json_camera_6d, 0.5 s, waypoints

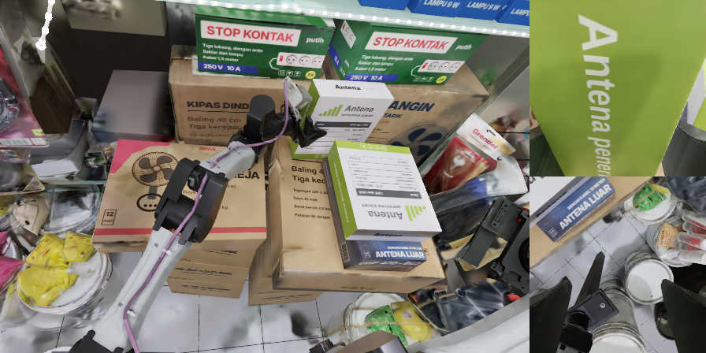R 351 144 448, 20 14 97, 83 51 -24, 86. L 147 -149 807, 94 -27 20, 34 79 -51, 68. Camera 914, 15 -57 -81
{"right": {"position": [0.351, 0.144, 0.448], "rotation": [0.528, -0.849, 0.019, 0.826, 0.509, -0.242], "gripper": 0.086}, "left": {"position": [0.147, -0.149, 0.807], "rotation": [0.022, -0.547, -0.837, 0.341, 0.790, -0.509], "gripper": 0.068}}

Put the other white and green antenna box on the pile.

{"right": {"position": [0.351, 0.145, 0.448], "rotation": [0.529, -0.848, 0.018, 0.825, 0.510, -0.243], "gripper": 0.087}, "left": {"position": [0.154, -0.161, 0.772], "rotation": [0.021, -0.553, -0.833, 0.338, 0.788, -0.515], "gripper": 0.024}}
